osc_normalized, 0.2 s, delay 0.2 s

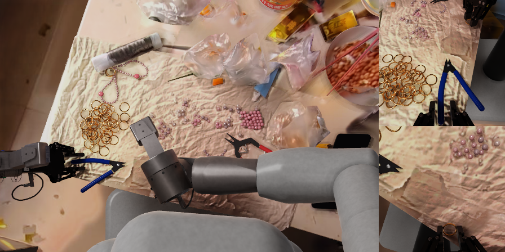R 191 41 36, 0 1 -100, 42 -91 -1, 22. L 251 257 18, 7 -82 -57, -100 -9 0, 24. Camera 102 3 1277, 18 0 -98, -2 -100 0

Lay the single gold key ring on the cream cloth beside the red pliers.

[0.002, 0.000, 0.001, 0.000, 0.000, 0.000, 0.57, 0.000, 0.000, 0.000, 0.000, 0.000, 0.000, 0.30]
